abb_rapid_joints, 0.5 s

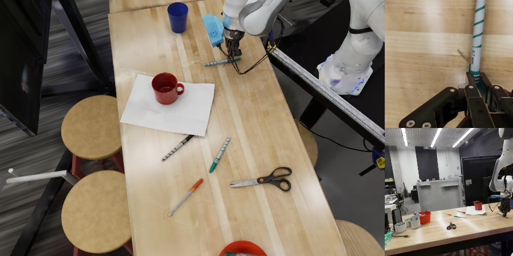R joints -22 4 -30 -152 17 153 143, 255 -321 14, 6 9 -99, -50 -86 -10, 12. Camera 863 129 896, -30 -33 -89, -74 67 0
MoveAbsJ [-21.9,4.0,-30.0,-152.1,16.8,153.3,142.6], vmax, fine, tool0;
g_MoveTo 11.9;

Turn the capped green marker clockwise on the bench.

MoveAbsJ [-21.1,3.2,-29.7,-153.2,18.5,154.7,155.2], vmax, fine, tool0;
g_MoveTo 0.4;
